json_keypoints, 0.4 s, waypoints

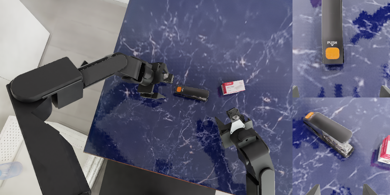R 346 -100 149, 54 45 -71, 64 -77 0, 38. L 412 106 93, -2 -68 -73, -100 1 2, 75. Camera 227 126 1111, 13 3 -99, 24 -97 0
{"right": {"points": [281.4, -153.9, 235.0, 327.4, -77.6, 149.4, 364.9, -122.4, 149.5]}, "left": {"points": [414.7, 187.9, 180.4, 365.2, 106.2, 93.7, 459.8, 105.7, 91.8]}}

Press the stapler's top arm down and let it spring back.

{"right": {"points": [280.3, -152.0, 234.2, 325.0, -74.2, 149.1, 363.9, -119.7, 149.0]}, "left": {"points": [419.5, 200.4, 204.2, 372.4, 116.6, 118.0, 467.6, 117.7, 117.6]}}
